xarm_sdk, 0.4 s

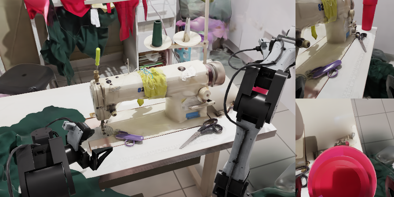R 316 -512 223, 62 -9 -78, -15 -99 0, 97. L 266 85 143, 37 -92 -13, -93 -37 1, 98. Camera -459 171 888, 74 -25 -63, -32 -95 0
right.set_servo_cartesian([315.7, -511.5, 223.5, -179.9, -38.6, -8.6])
right.set_gripper_position(839)
left.set_servo_cartesian([266.3, 85.4, 142.8, 174.5, -82.3, -62.6])
left.set_gripper_position(847)

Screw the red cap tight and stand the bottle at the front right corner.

right.set_servo_cartesian([313.1, -509.3, 248.1, -179.9, -39.6, -8.6])
right.set_gripper_position(850)
left.set_servo_cartesian([266.2, 85.4, 142.9, 174.6, -82.3, -62.6])
left.set_gripper_position(849)
